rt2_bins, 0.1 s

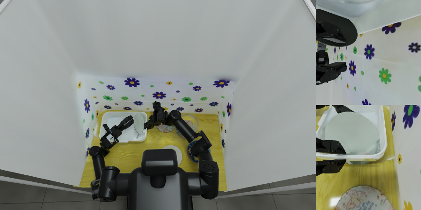R 444 82 69, 2 47 -88, -2 -88 -47, 14. L 480 186 154, 65 -76 3, 0 4 100, 56. Camera -85 -5 1349, 49 0 -87, -3 -100 -1

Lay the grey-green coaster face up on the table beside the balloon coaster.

0 128 128 128 128 128 128 239 128 126 122 142 127 128 149
